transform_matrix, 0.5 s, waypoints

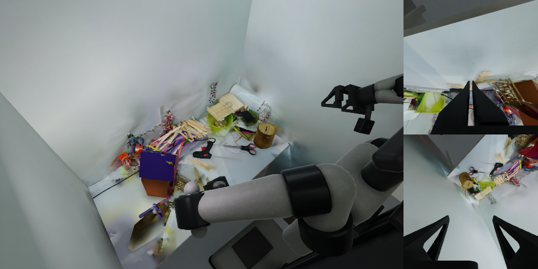R 200 -244 438, 57 2 -82, 46 82 34, 89. L 349 140 30, 53 -5 -84, 11 99 1, 5. Camera 23 432 955, 50 -37 -78, -58 -82 1
right matrix: -0.682 0.464 0.565 0.200 0.574 0.818 0.022 -0.244 -0.453 0.340 -0.824 0.438; gripper: 0.089
left matrix: -0.838 0.110 0.534 0.349 0.097 0.994 -0.052 0.140 -0.536 0.008 -0.844 0.030; gripper: 0.005

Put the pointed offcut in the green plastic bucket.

left matrix: -0.832 -0.373 0.409 0.397 -0.423 0.905 -0.034 0.083 -0.358 -0.202 -0.912 0.098; gripper: 0.000
